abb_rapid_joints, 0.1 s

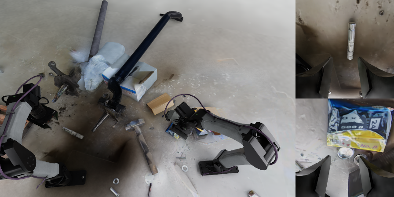R joints 38 81 45 -37 -6 -18, 194 -237 49, 17 26 -95, 84 -55 0, 53. L joints 12 86 75 -70 -12 -49, 259 466 156, 10 23 -97, 89 -46 -2, 46. Camera -125 -30 945, 53 -2 -85, -7 -100 -1
T_ROB_R: MoveAbsJ [38.1,81.1,45.0,-36.6,-5.9,-17.6], vmax, fine, tool0;
T_ROB_R: g_MoveTo 53.0;
T_ROB_L: MoveAbsJ [12.4,85.7,75.0,-70.4,-11.8,-49.2], vmax, fine, tool0;
T_ROB_L: g_MoveTo 45.8;

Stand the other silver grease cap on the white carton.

T_ROB_R: MoveAbsJ [38.4,81.5,45.4,-37.7,-5.4,-17.3], vmax, fine, tool0;
T_ROB_R: g_MoveTo 53.6;
T_ROB_L: g_MoveTo 46.1;
